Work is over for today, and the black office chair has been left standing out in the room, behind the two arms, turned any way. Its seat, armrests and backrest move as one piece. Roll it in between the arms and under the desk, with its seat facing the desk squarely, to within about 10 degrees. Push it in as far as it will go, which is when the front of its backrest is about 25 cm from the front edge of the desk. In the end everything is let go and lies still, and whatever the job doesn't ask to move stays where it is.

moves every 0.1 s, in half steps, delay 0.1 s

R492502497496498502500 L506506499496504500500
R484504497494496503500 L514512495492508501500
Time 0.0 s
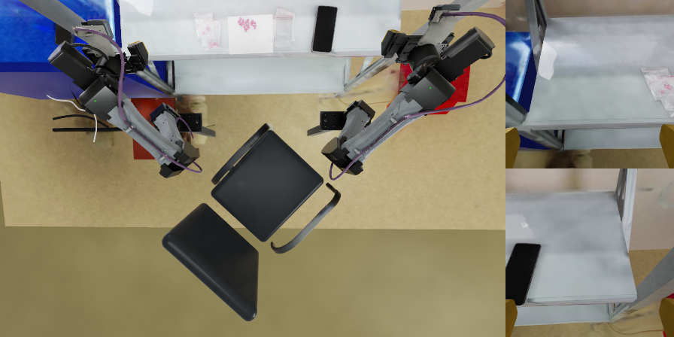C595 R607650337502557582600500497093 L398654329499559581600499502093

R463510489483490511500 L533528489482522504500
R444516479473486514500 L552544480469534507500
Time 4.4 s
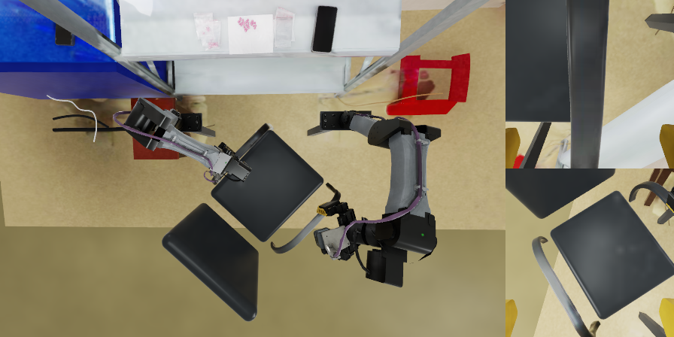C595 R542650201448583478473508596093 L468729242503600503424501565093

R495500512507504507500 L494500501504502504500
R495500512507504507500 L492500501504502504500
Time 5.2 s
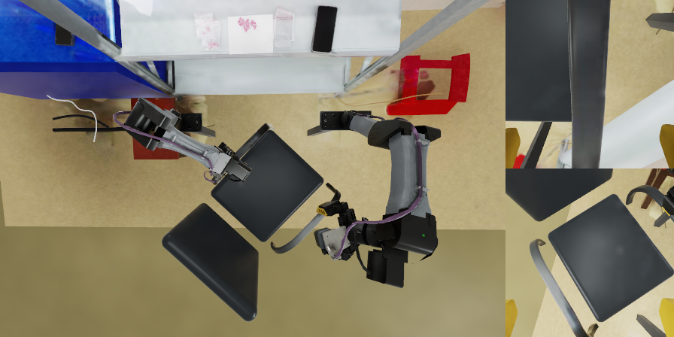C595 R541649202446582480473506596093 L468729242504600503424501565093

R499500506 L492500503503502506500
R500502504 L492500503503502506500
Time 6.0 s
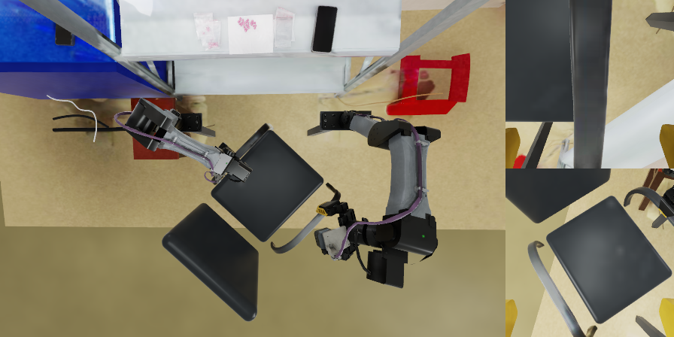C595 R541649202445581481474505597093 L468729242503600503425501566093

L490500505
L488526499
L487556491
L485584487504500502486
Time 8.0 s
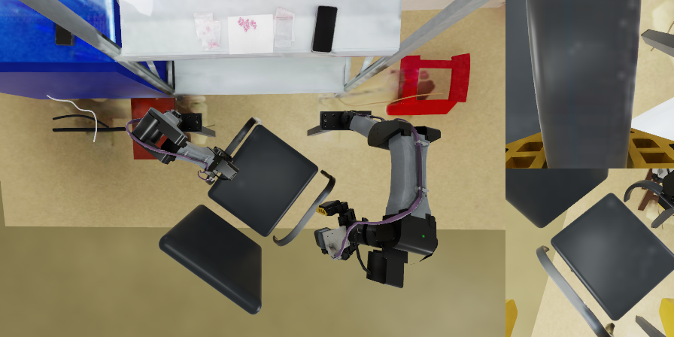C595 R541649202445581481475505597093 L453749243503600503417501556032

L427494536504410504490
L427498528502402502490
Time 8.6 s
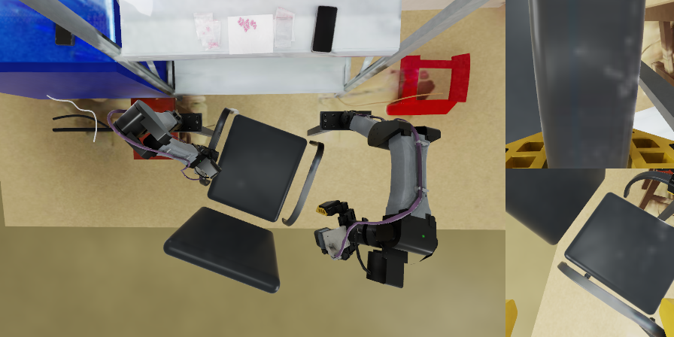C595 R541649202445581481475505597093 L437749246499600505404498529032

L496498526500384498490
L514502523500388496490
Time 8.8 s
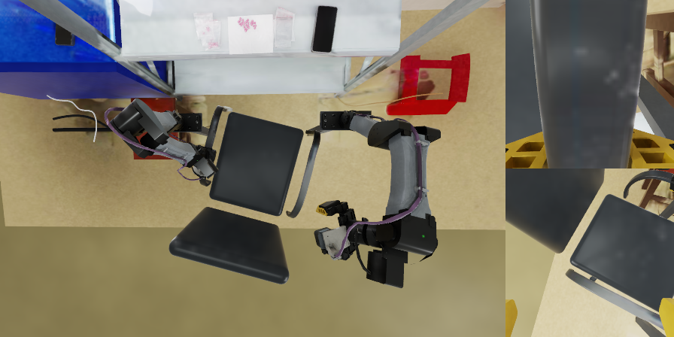C595 R541649202445581481475505597093 L435749247498600505402497518032

L526496520500390496490
L535500519501398494490
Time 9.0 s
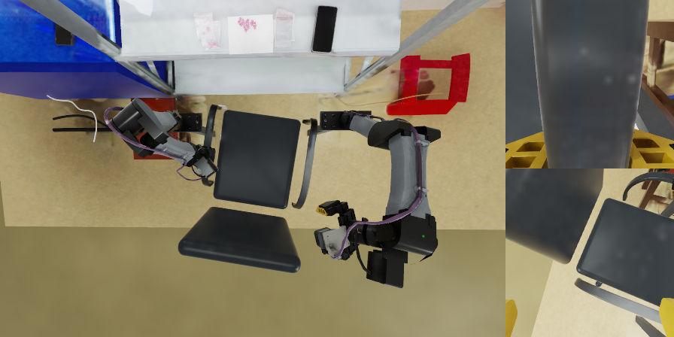C595 R541649202445581481475505597093 L435749247496600505400496507032

L537502517501406494490
L537500515501416494490
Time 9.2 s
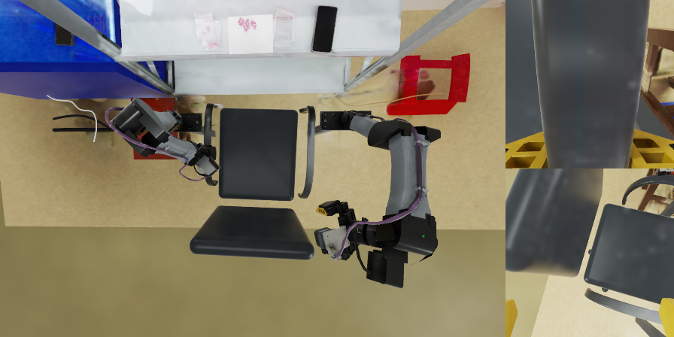C595 R541649202445581481475505597093 L436749248496600505400496495032

L535494517501428494490
L528498524501444494490
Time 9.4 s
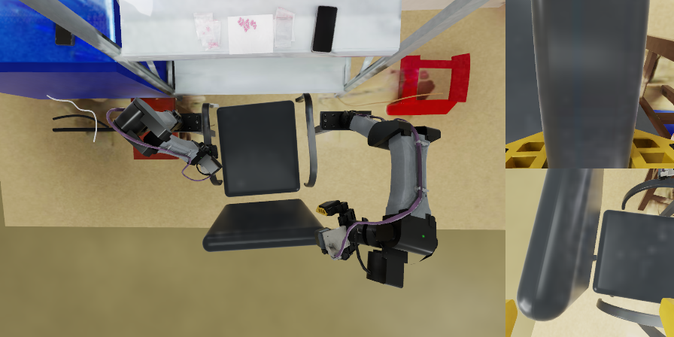C595 R541649202445581482475505597093 L439749249495600504402496481032

L522496530503458494490
L513498533503472494490
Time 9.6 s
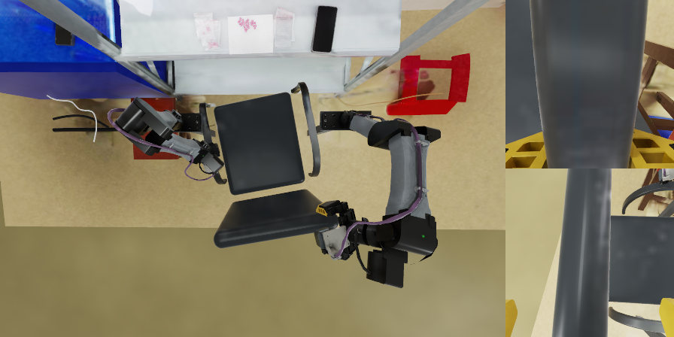C595 R541649202445581482475505597093 L440749250495600503403496475032

L507498533503482494490
L501500532503492494490
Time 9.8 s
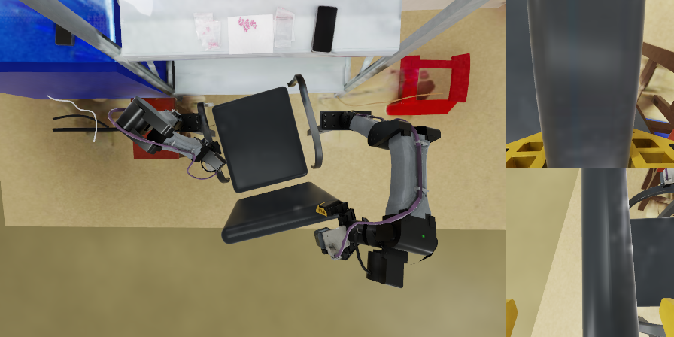C595 R541649202445581482475505597093 L441749251495600503405496470031

L497496532503498494490
L497494534
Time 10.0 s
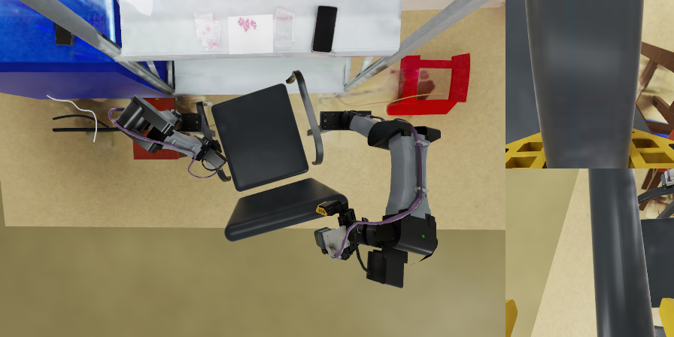C595 R541649202445581482475505597093 L442749252495600503405496469031

L497492536
L497496532
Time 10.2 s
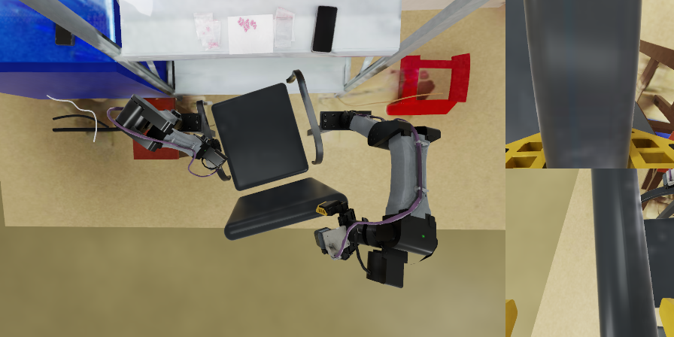C595 R541649202445581482475505597093 L441749254496600503405497470031

L498500526502494496490
L498502520502490496490
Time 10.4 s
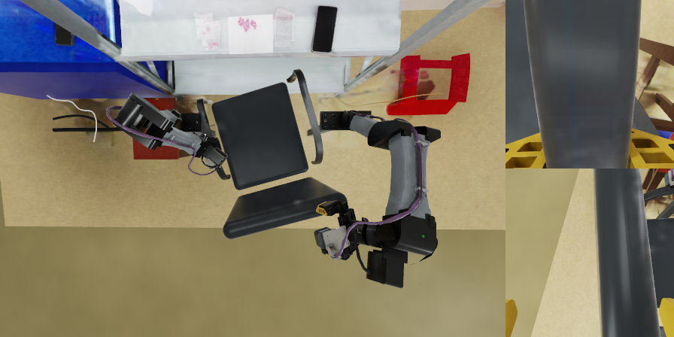C595 R541649202445581482475505597093 L441749255496600503404497471031

L498502520502490496490
L498502518502490496490
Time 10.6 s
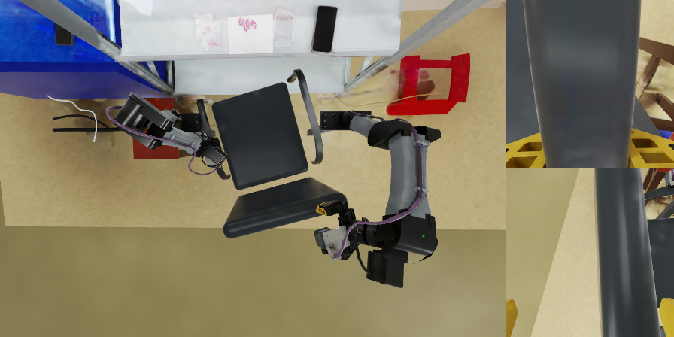C595 R541649202445581482475505597093 L441749255496600503404497471031

L498500518502490496490
L498500518502490496490
L500500500500500500490
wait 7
R482504529501492484500 L502500502500498500540
R463510557505486468500 L500500500500498500540
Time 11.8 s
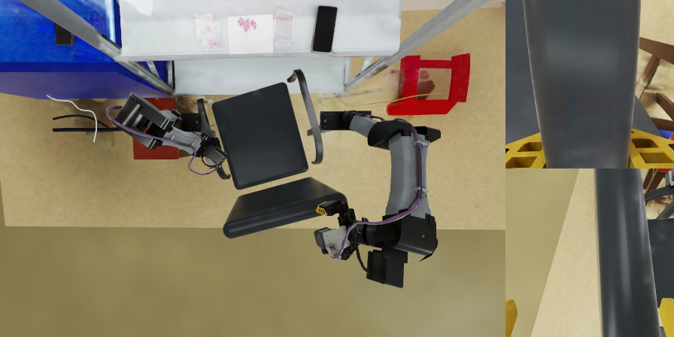C595 R541650203445582482474504597093 L441749255496600503404497471034

R451536554511488463500 L500492498500500500540
R452546540511490465500 L502484498500498500526
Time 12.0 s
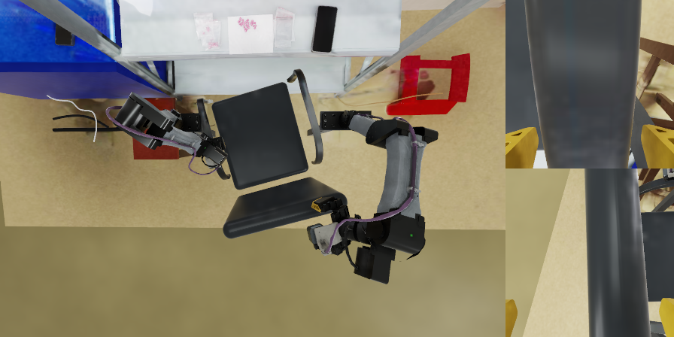C595 R536654206451586487475501597093 L442749255496600503404497471070

R467572507508488473500 L503460494500500500520
R467596485506486478500 L503438490498500500508
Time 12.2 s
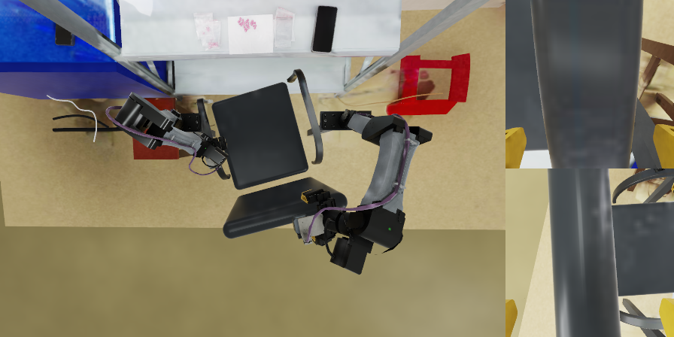C595 R531658211457590491477498597093 L442748255495600503404496471089

R470592473499488486490 L506400482492500495500
R465566465489490493490 L500374482492498495500
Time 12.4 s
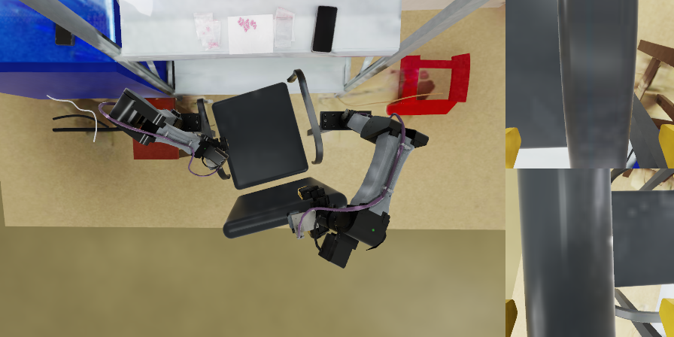C595 R529667212463593498475492597091 L444743253498600501404498471092

R473532462482492498495 L495352486489500493500
R478512470482494498500 L489344489487500491500
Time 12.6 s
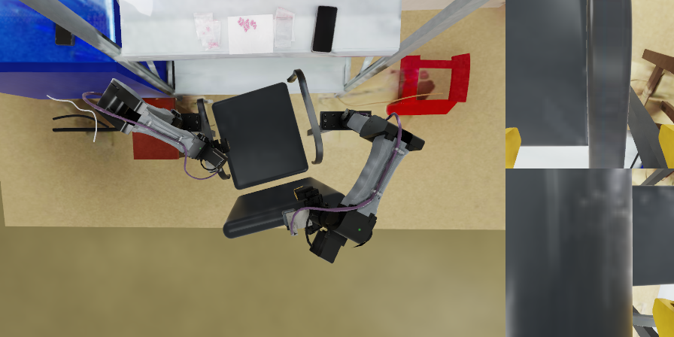C595 R527673211465593498474492596084 L447732250504600496404503471092

R484500473484494501460 L486342495483502485500
R484500475484496499460 L484342497480502480500
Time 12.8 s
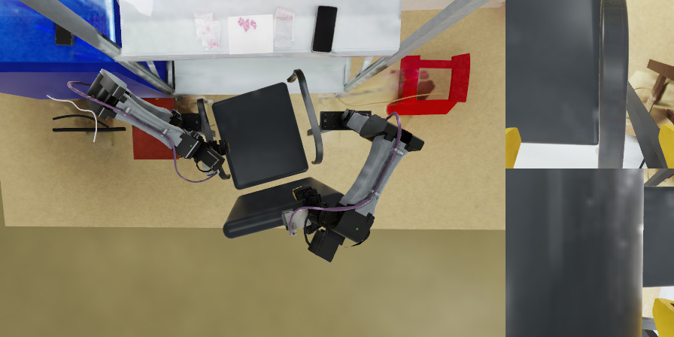C595 R527674210465594496472494596075 L450719248511599491405508471092

R483500485490500501460 L486342497474502474500
R484500495494500501460 L490340495471502467500
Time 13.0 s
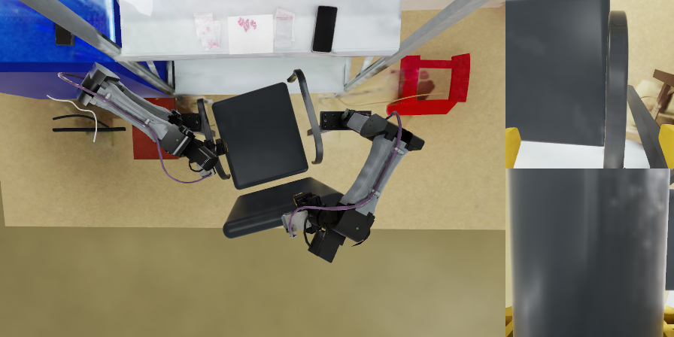C595 R527674208465594493471497596059 L450705247519597485405514471092

R484500495494500501460 L493340493467504461500
R484500495494500501460 L495336490464504455500
